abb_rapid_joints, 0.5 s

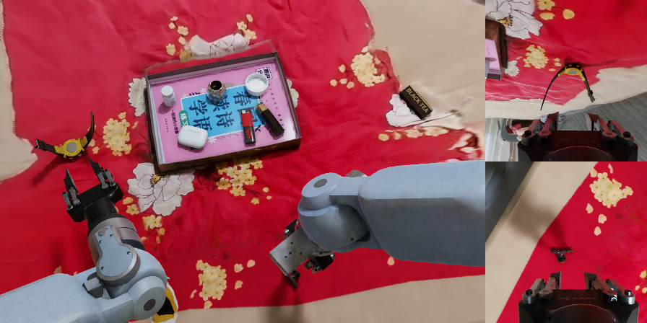R joints 74 76 -114 114 61 -20 -34, 365 -55 79, 2 5 -100, 85 52 4, 35. L joints 131 34 -77 -123 69 26 76, 560 320 158, 82 37 -43, -41 91 0, 41. Camera 184 75 1030, 37 -5 -93, -13 -99 0
T_ROB_R: MoveAbsJ [73.7,76.2,-114.0,113.9,61.0,-19.8,-34.5], vmax, fine, tool0;
T_ROB_R: g_MoveTo 35.1;
T_ROB_L: MoveAbsJ [131.2,33.7,-77.1,-122.6,69.5,26.3,75.6], vmax, fine, tool0;
T_ROB_L: g_MoveTo 41.3;

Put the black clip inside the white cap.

T_ROB_R: MoveAbsJ [73.4,76.0,-112.4,115.8,57.6,-20.5,-35.7], vmax, fine, tool0;
T_ROB_R: g_MoveTo 36.2;
T_ROB_L: g_MoveTo 41.9;
